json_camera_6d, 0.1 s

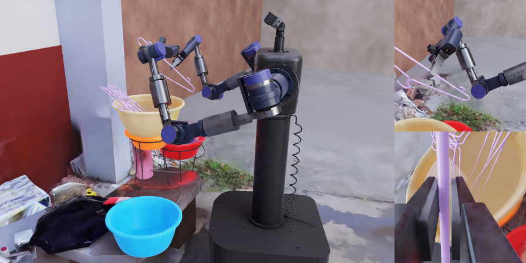R -147 -378 2146, -49 67 -56, -49 32 81, 7. L -140 -411 1782, 27 -34 90, 96 11 -25, 90. Camera 956, 0 -94 -34
{"right": {"position": [-0.147, -0.378, 2.146], "rotation": [-0.724, -0.669, -0.169, -0.487, 0.322, 0.812], "gripper": 0.007}, "left": {"position": [-0.140, -0.411, 1.782], "rotation": [0.017, -0.935, -0.353, 0.963, 0.111, -0.245], "gripper": 0.090}}

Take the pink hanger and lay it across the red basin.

{"right": {"position": [-0.127, -0.340, 2.195], "rotation": [-0.786, -0.611, -0.088, -0.355, 0.331, 0.874], "gripper": 0.000}, "left": {"position": [-0.140, -0.411, 1.782], "rotation": [0.018, -0.935, -0.353, 0.963, 0.111, -0.244], "gripper": 0.090}}
